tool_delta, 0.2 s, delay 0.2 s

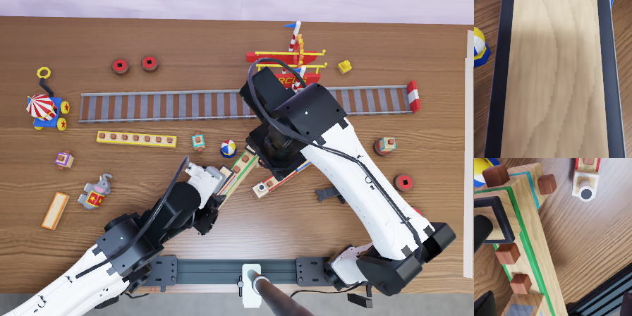R 80 650 190, -10 99 2, 62 8 -78, 56. L -28 730 128, 56 69 46, 76 -20 -62, 31. Camera 912, 2 96 28, 100 -2 0

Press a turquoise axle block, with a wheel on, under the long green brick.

R566525487507528512501 L511510491481496474469
